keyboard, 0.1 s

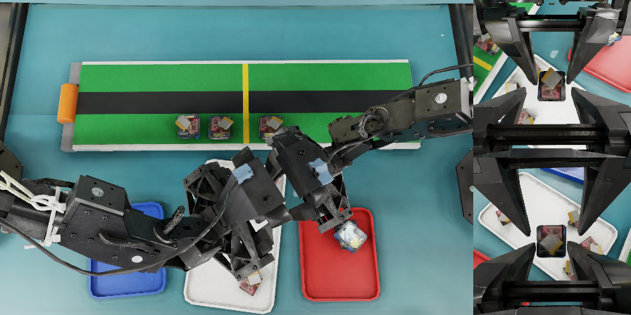R 49 596 104, -64 68 -34, -48 -1 88, 36. L 26 583 96, 54 78 32, 50 1 -87, 57. Camera 685, 0 96 28, 100 0 0

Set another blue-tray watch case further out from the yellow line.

R> x36 L> a10 r4 s4 e3
